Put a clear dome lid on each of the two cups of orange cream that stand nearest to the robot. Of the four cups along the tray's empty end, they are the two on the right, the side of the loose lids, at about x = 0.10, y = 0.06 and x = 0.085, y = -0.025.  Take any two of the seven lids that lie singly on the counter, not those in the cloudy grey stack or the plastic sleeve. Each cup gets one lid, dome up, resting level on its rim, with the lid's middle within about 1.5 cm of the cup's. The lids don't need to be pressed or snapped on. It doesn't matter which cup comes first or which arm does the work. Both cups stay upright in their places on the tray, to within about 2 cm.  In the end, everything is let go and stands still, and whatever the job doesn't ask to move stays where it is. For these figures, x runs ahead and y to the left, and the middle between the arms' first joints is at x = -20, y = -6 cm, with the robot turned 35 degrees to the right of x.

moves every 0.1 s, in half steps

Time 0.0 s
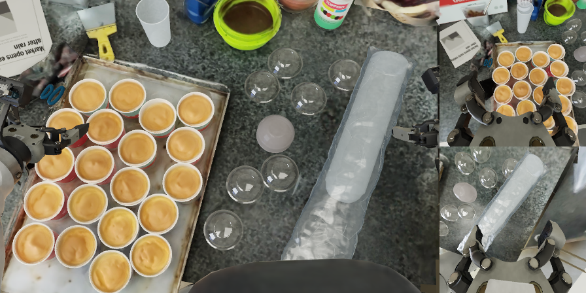C573 R599676323490585552597497523121e642651223 L426671322520560578596503474121e406679212

R486506497500496500500
R472510494500494500500
R437526485496482498500
R410538477496470496500e494498520
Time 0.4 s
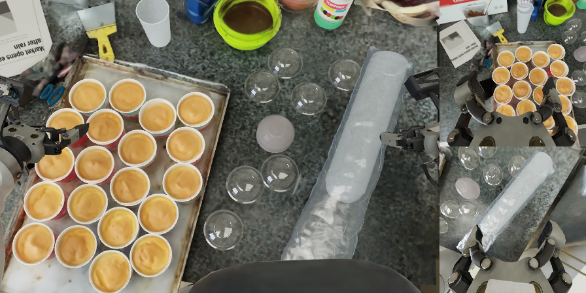C573 R590680321487586550595497531121e640653225 L426671322520560578596503474121e406679212

R382544473494456494500e489502533
R378548468493446489500
R368546470493438491495
R364548469492436493495
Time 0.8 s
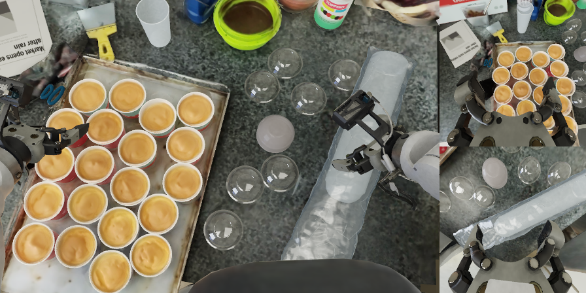C573 R566691314476589537575493566118e635657235 L426671322520560578596503474121e406679212

R366548472492436493494e452516575
R366548470491434491500e448506580
R374550470491438489500
R370554472493442491500
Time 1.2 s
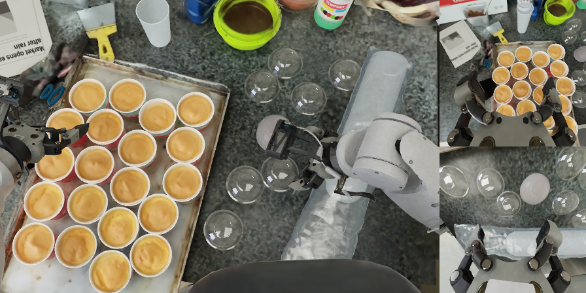C573 R540702307469593518537494593114e623661249 L426671322520560578596503474121e406679212

R380556473494450494500
R390554473494460496500e433494561
R413548479494474498500e452482548
R437540487498484496500
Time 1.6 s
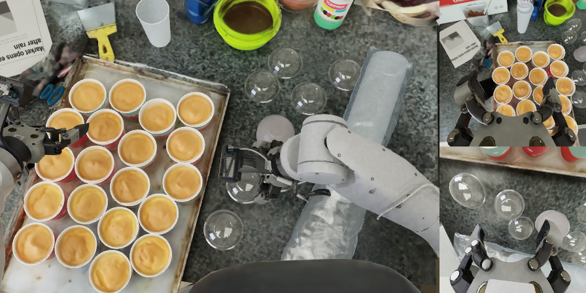C573 R521713302469595507513497599114e611662260 L426671322520560578596503474121e406679212

R458526493500494498500
R471518492e488482519
R488510497e499478514
R502502504
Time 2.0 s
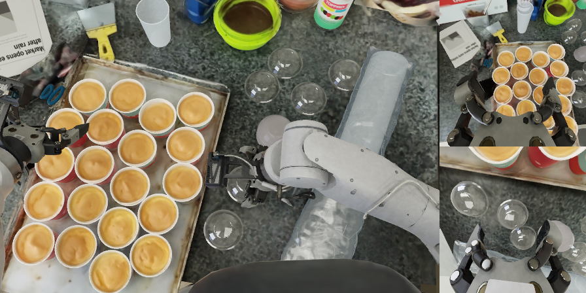C573 R515716300468595506511497599114e608660263 L426671322520560578596503474121e406679212

R504498506
hold
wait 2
R502510500
R502522498
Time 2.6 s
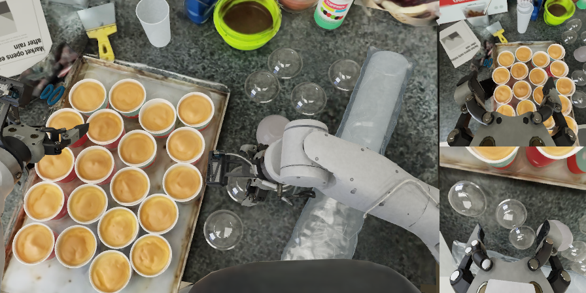C573 R516716301469595507512497599114e608660263 L426671322520560578596503474121e406679212

R502540496
R502552496e504494500
R502548494e504490502
R508538501
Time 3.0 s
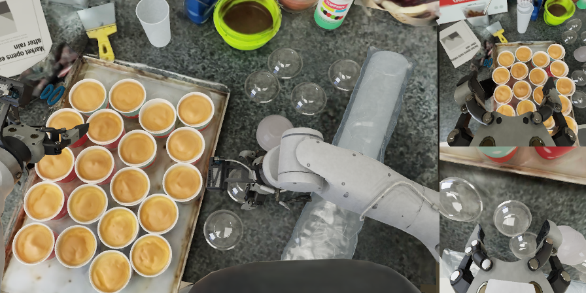C573 R516724300468595506511497599114e609660262 L426671322520560578596503474121e406679212

R504524502500500498488
R500518498500500500488
R496508498500498500460
R498504496498498500460
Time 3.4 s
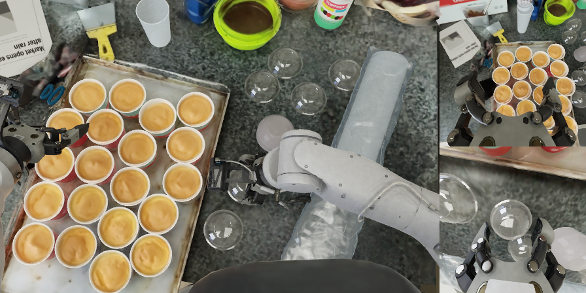C573 R516728301469595507511496599091e609661262 L426671322520560578596503474121e406679212

R498502498500500500469
R498500498500500500485
R496486496500500500485e503482508
R496472496500500502485e505474510
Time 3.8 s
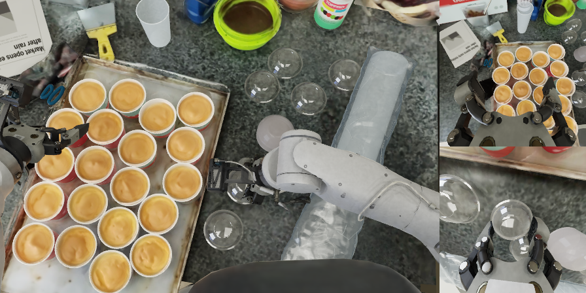C573 R516727300469595506512497599075e608659263 L426671322520560578596503474121e406679212

R492434497
R488406495502498500490
R456396478504494500490
R431400463504494500490
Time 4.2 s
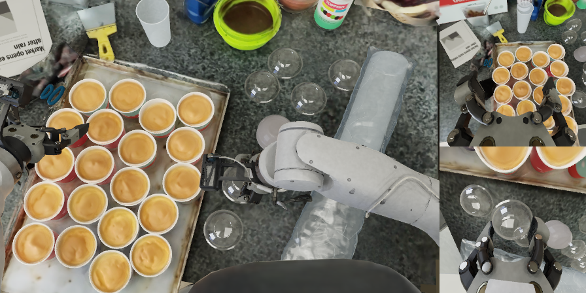C573 R511710296470595506511497599075e606653267 L426671322520560578596503474121e406679212

R400432438502488502490e438456543
R385462429502488502490e420458544
R384486421502486500490
R380492418502486500490
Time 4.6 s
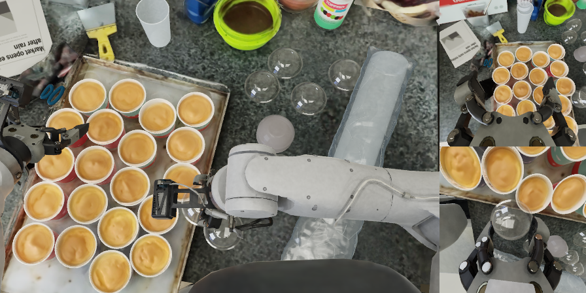C573 R490703283469595504505497600075e590647274 L426671322520560578596503474121e406679212

R380498418500488500490
R378498416500488500490e382474515
R378500414500488502490e379468507
R382500421502488500490
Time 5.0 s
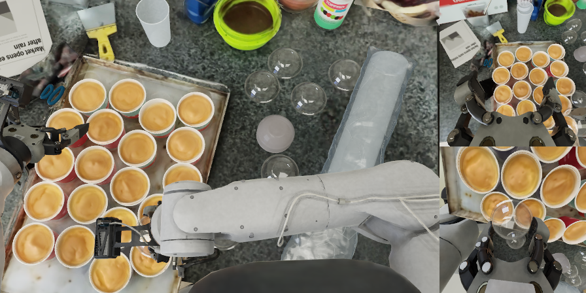C573 R466703267468595502498497600075e568644276 L426671322520560578596503474121e406679212

R392504423502492500490
R397506428500494500490
R418512440
R434516451e430490474
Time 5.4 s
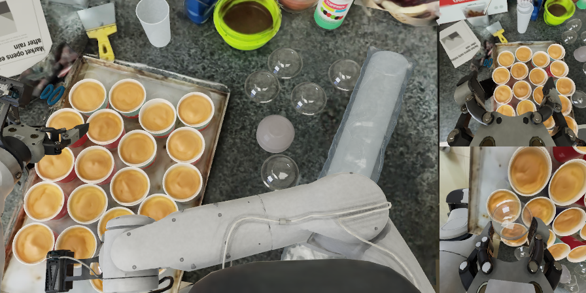C573 R448705254468595501495498600075e549644272 L426671322520560578596503474121e406679212

R456514467e455486482
R475510482
R488504495
R494502498
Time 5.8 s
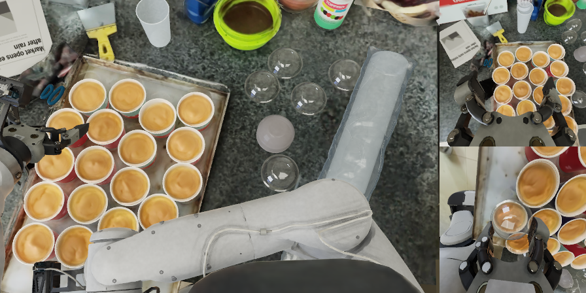C573 R443707251468595501494497600075e543642270 L426671322520560578596503474121e406679212

hold
hold
hold
R502506496
R504514494
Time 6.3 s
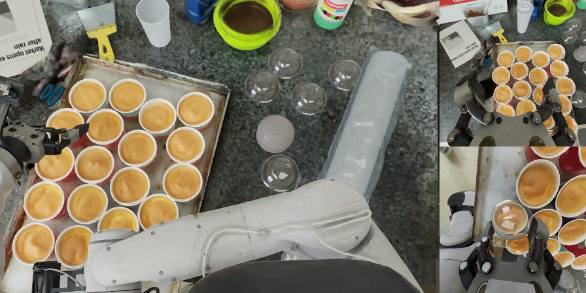C573 R443707251468595501494497600075e543643270 L426671322520560578596503474121e406679212

R507518492
R506520494
R504514498
R502508500
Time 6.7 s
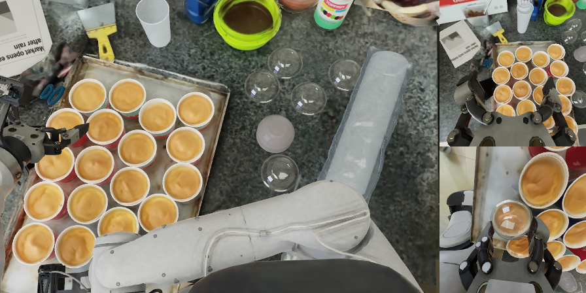C573 R444710250468595501494497600075e544644270 L426671322520560578596503474121e406679212

R500504500500500500522
R502502500500500500522
R502486502500500500531
R502472502500500500518
